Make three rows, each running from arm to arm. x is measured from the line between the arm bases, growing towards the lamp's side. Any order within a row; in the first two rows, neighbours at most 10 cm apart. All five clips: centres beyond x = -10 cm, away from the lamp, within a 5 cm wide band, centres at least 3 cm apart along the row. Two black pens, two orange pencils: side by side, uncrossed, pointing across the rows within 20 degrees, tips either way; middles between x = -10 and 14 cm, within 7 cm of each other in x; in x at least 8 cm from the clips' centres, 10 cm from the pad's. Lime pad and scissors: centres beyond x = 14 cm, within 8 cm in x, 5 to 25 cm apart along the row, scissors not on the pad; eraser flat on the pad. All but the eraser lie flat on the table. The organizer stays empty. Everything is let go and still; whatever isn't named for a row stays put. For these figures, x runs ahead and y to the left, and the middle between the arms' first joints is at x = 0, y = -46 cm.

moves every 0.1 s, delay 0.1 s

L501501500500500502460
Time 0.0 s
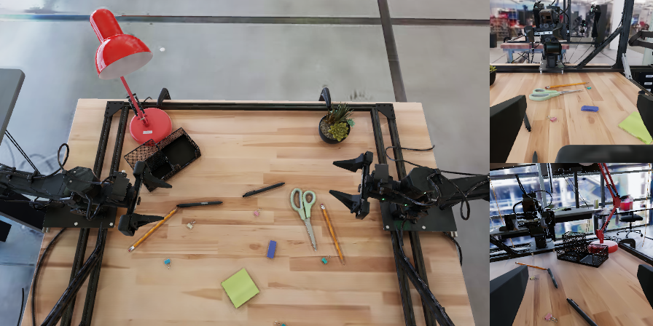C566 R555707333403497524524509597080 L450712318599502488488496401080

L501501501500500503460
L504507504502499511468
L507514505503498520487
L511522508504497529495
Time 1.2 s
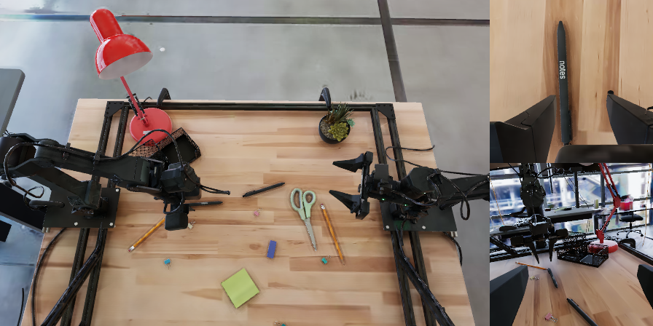C566 R555707333403497524524509597080 L462745328533594502505500400035

L507518506498496526500
L505510504498497516500
L504503502499499507500
hold
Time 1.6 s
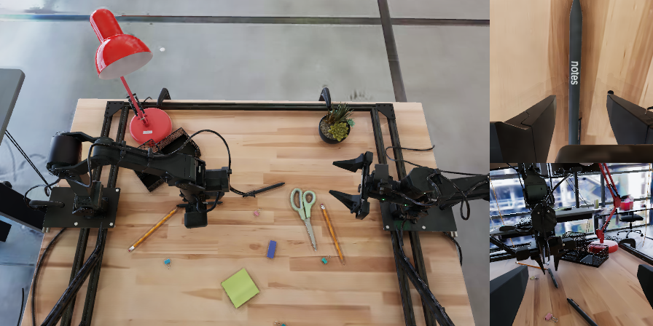C566 R555707332403497524524509597080 L464752330502600501510501400035

hold
hold
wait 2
L500502501500499500492
L499505502500499501492
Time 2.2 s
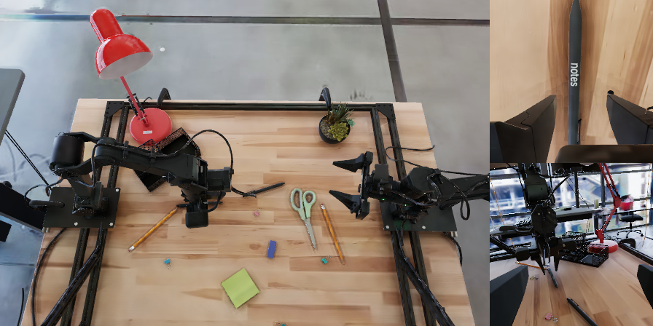C566 R555707332403497524524509597080 L465752330501600501510501400034

L498506501500500501495
L498505501
L498505500
L498504501
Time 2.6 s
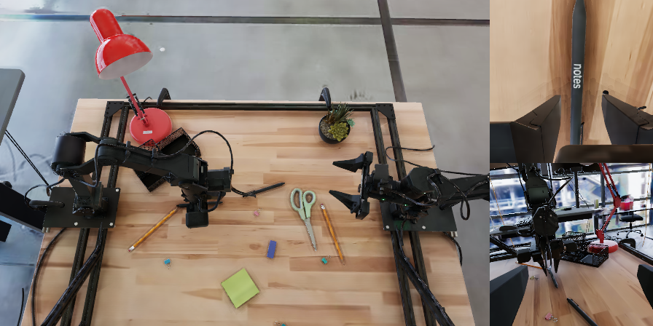C566 R555707332403497524524509597080 L464753330500600501510501400028

L499505500
L500505500
L500504500
L499504501
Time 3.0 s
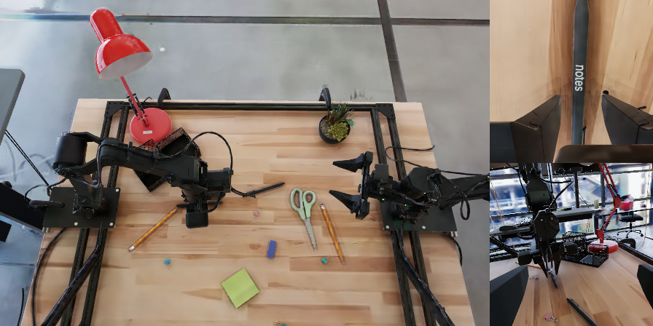C566 R555707332403497524524509597080 L464755331500600501510501400028

L500505500
L500505500
L499505500
L499505500
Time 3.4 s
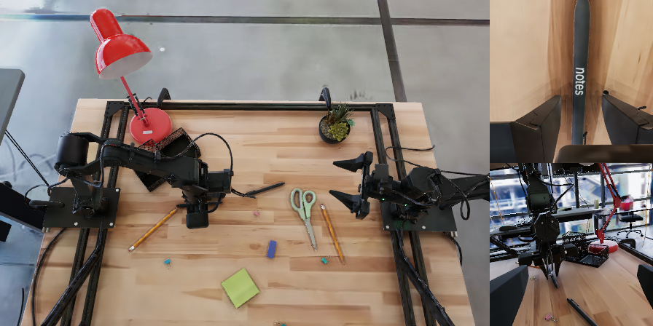C566 R555707332403497524524509597080 L464757331500600501510501400028

L500504500
L499505501
L500500500
L500500500
